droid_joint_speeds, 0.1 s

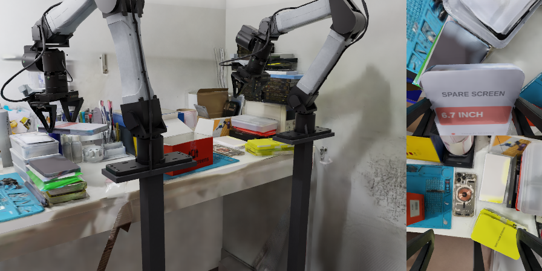R joints 13 59 44 -51 2 4, 233 -234 225, 42 5 -91, 13 -99 0, 97. L joints 22 102 73 -62 0 -14, 290 396 174, -1 -1 -100, 58 -81 0, 89. Camera -758 692 375, 78 -58 -22, -60 -80 0

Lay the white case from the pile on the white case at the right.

[0.19, -0.10, -0.09, 0.08, -0.04, -0.04, 0.00, -0.30, -0.14, -0.10, -0.03, 0.01, -0.34, 0.23]
